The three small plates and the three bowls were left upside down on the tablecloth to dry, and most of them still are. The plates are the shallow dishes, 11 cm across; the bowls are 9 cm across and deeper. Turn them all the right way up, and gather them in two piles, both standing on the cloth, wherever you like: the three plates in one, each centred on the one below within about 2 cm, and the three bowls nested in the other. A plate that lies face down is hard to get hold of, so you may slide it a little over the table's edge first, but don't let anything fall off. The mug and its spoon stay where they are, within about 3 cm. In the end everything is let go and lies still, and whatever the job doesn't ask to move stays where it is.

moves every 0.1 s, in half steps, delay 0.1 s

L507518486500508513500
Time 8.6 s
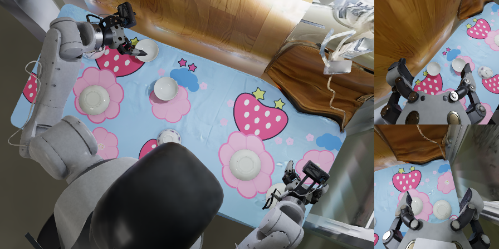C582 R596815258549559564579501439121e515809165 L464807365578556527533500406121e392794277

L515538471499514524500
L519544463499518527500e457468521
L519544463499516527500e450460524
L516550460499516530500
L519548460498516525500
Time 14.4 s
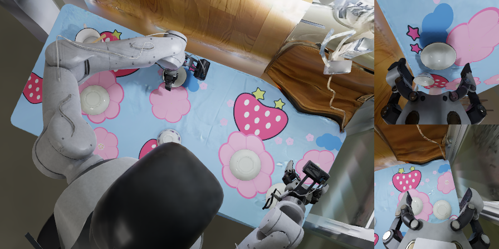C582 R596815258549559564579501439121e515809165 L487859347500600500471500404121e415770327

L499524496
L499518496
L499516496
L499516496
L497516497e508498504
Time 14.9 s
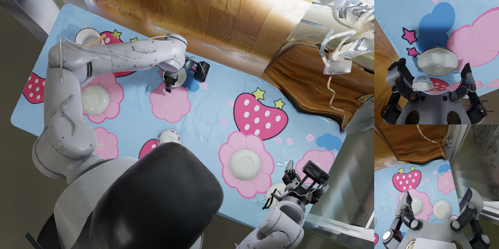C582 R596815258549559564579501439121e515809165 L487863347500600500471500404121e417772327

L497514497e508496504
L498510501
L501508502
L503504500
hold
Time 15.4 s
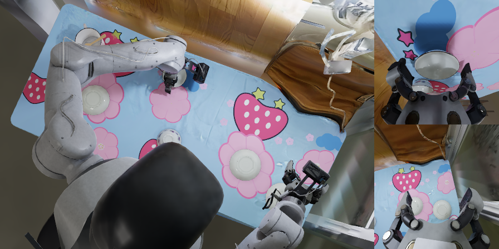C582 R596815258549559564579501439121e515809165 L487866347500600500471500404121e417771327

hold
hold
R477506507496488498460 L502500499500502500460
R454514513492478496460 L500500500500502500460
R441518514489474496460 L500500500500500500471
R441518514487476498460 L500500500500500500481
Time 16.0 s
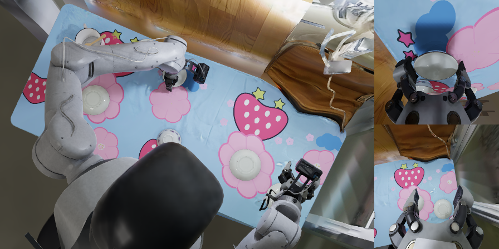C582 R590816260543560567585497447083e515808163 L487866347500600500470500404099e417771327

R441518514489476496469 L500474500500500500481
R442518515490476498484 L500450500500500500481
R445518513490478498500 L487440519
R448514513492480496500 L469446534
R464510507495486497500 L471466530
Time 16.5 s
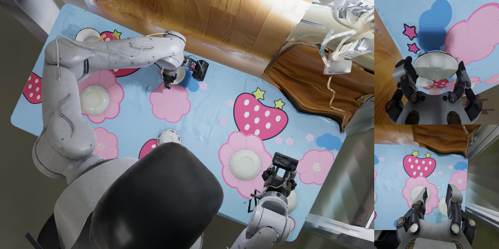C582 R575820264531565569594491466047e516807159 L485858348500600499470499405099e414768328

R460512508493484498500 L472476529
R449516511490480498500 L465480530
R444516514492478496500 L454480542
R445516515492478496500 L456484540
R444516514492480496500 L453490540
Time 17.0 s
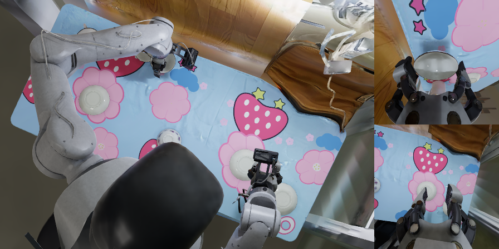C582 R562825267520570569598487485047e517807157 L475851358500600500470500405099e407761329

R444516514492480496500 L453492540
R442516515490478498500 L454496536
R443516517492478496500 L459498535
R445518515492478496500e520500504 L464504528
R444520514490478498500e521500506 L468506527
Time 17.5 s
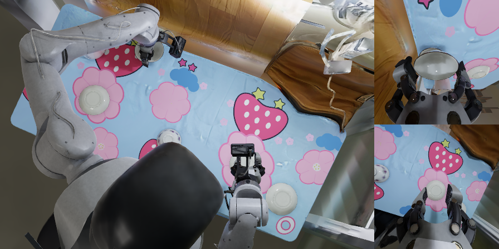C582 R547829271509575566599484504047e518807159 L465851367500600500470500405099e403758329

R445518513492480496500 L473514520
R445518515492480496500 L476520518
R442520515490478498500 L485514507
R443516517492478496500 L494506500
R443516517492478496500
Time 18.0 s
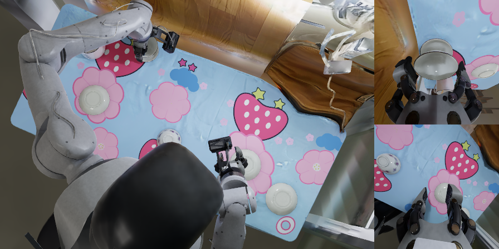C582 R534833274500579561596483522047e521807162 L461853370500600500471500404099e402758329

R442518518492478496500e518502527
R443518517492478496500e520502530 Le504490505
R445518515490478498500 Le505488506
R445518515490478498500 L500498506
R442516518492476496500
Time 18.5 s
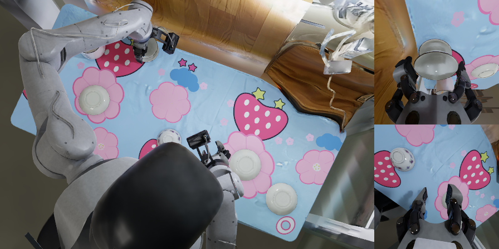C582 R520838278491584553589483542047e524808169 L460854370500600499470499405099e402757329

R442518518492476496500
R442518518490476498500e521498543
R443518517490474498500e524496547
R449518517490474495500
R446520517489472496500
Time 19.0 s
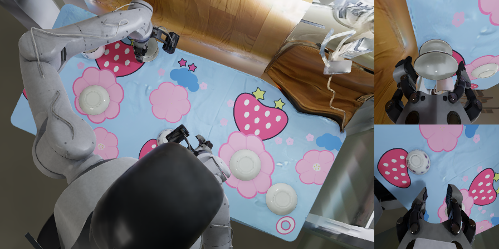C582 R504844281482589541576485564047e527808181 L461854370500600500470500405099e402756330

R443518517489470496500
R446520517488470495500e527486566
R446520517489470496500e535480570 Le502488506
R475512514493480495500 Le502488506
R478510511493480495500
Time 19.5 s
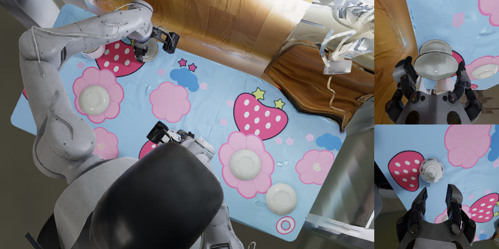C582 R491849284476593527557491581047e531805194 L461854370500600500470500404099e403756330

R474512509490478495500e526478552
R478508508493484498500e536474546
R491508511496484495500
R488510508493482495500
R484508506493482498500e522472544
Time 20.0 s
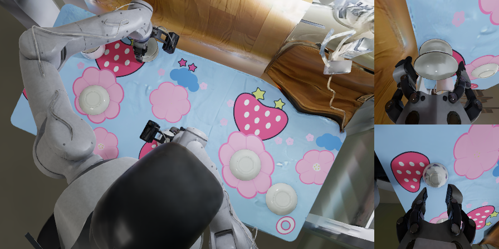C582 R486852285475595518544495590047e535801203 L461854370500600500470500405099e403755330

R488504505496488498500e531470539
R502508506498490494500
R495510504497490497500
R490508503496490498500e519474531
R491508502496490498500e524468535
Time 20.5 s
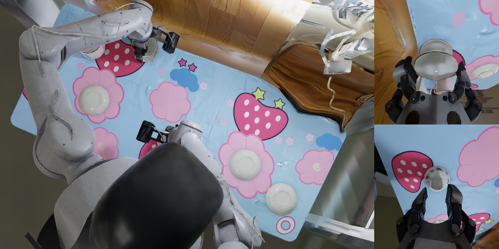C582 R483854286474596511534499594047e538797210 L461854370500600500470500404099e403755330

R502508506499490496500 Le504488505
R501504504 Le504488505
Re513482515
Re514484514
R505500503
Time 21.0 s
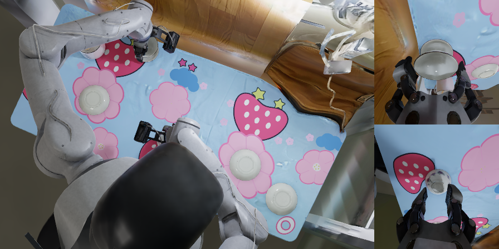C582 R482855286474596508530500596047e541792215 L461854370500600500471500404099e403754331

R503502500
hold
hold
hold
hold
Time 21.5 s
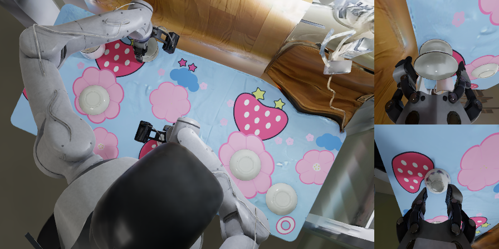C582 R482855286475596508529500596047e542791216 L461854370500600500470500405099e403754331

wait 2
L500504500
L500508500
L500512500
L499516498
L497516497
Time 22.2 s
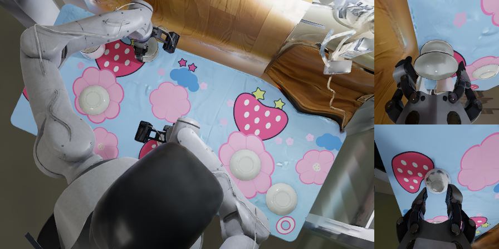C582 R483855286475596508529499596047e542791216 L461855370500600500471500404099e404754331

L497516497
L499516498
L499516498
L499516498
L500516497
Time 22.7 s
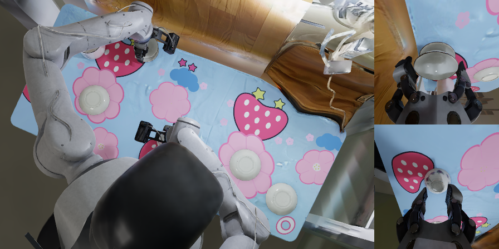C582 R483855286475596508529500596047e542791216 L461858371500600500471500404099e405756331

L497516497
L497514497
L497514497
L500516497
L499512498e510496505
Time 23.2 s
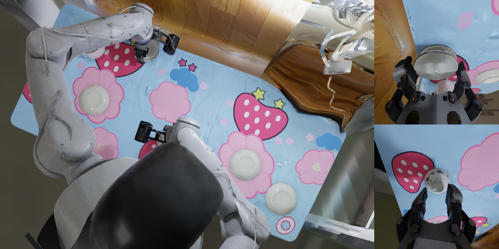C582 R483855286475596508529500596047e542791216 L461861371500600500471500404099e406757331

L497510497e507494505
L500506500
L500506500
L502508499
L500510500
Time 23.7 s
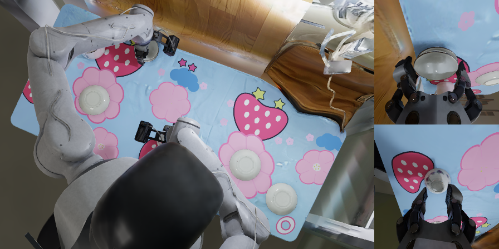C582 R483855286475596508529500596047e542791216 L461863371500600500471500404099e408757331

L499510498
L497510497
L500500500
hold
hold
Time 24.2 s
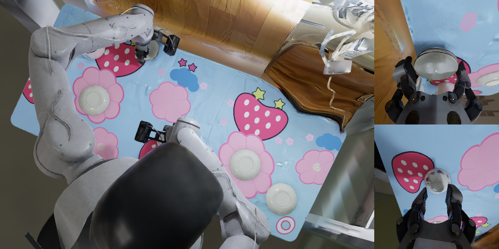C582 R483855286475596508529500596047e542791216 L461864371500600500471500404099e408757331

hold
hold
L500502500500500500522
L500500500500500500522
L500500500500500500517
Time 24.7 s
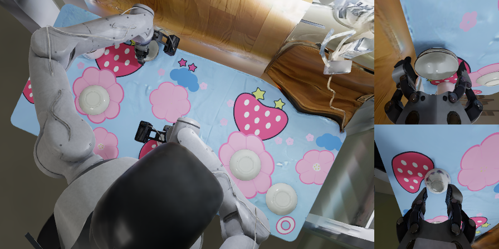C582 R483855286475596508529500596047e542791216 L461864371500600500471500404117e408757331

hold
hold
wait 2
L500466500
L500430500
L500414487
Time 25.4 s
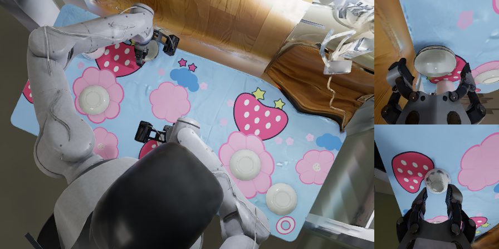C582 R483855286475596508529500596047e542791216 L460857371499600499471499404120e405754331

L497418469
L493428451
L492434444
L490440435
L488440434
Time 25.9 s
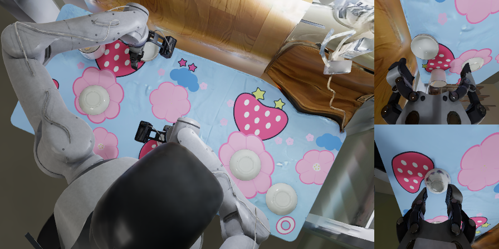C582 R483855286475596508529500596047e542791216 L458840358500600500471500404120e395744329

L493464461
L499488490
hold
hold
R504504499
R507508499
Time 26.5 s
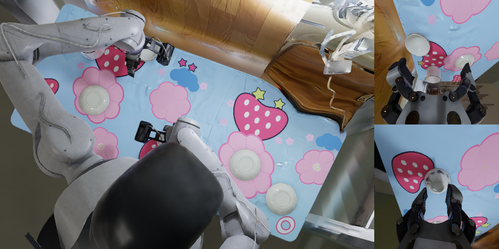C582 R483855286475596508530500596047e543791216 L457835353500600500471500404120e390740327

R510512499e519482510
R507508499e522476513
R511510501
R506512500
R502514499
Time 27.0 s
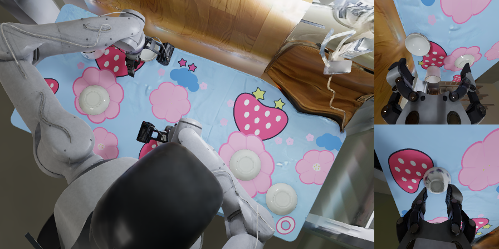C582 R484857286475596508530500596047e545788217 L457835353500600500471500404120e390740327

R499516498e504490507
R499514498e506488510
R503506500
R498502501
R496502501
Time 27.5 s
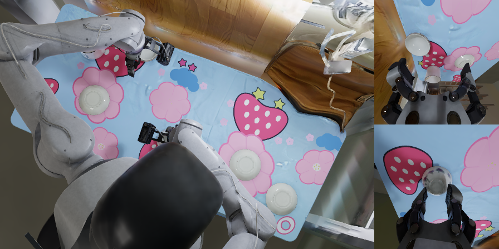C582 R485860286475597508530500595047e546787218 L457835353500600500471500404120e390740327

R497504503
R496504501
R496504501
R500500500
hold
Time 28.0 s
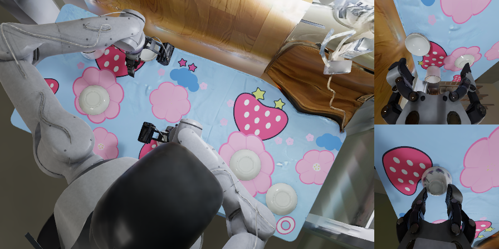C582 R484861286475596508530499595047e546787218 L457835353500600500471500404120e390740327

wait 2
R500496500
R500494500
R498494501
R498496501
hold
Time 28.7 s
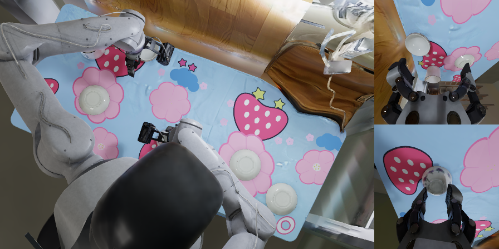C582 R484860286475597508529500596047e546787218 L457835353500600500471500404120e389739326

hold
R498498501500500500460 L511494482493502485500
R500498500500500500460 L523488465487506472500
R501500502500500500464 L522486455484506469500
R500500500500500500464 L522488452484506469500
R500480500500500500464 L522488452484506472500
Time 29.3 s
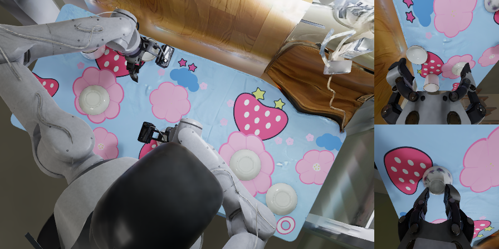C582 R484860286475596508530500596037e547787218 L464831345523597489466497406120e385736324

R500460500 L521490451484506475500
R498458504509502513490e535486486 L523488449485506473500
R501470504516506528490e546496458 L521488448485506473500
R517478499516508531490 L521490451485508473500
R520476496514508532490 L523490449484508475500
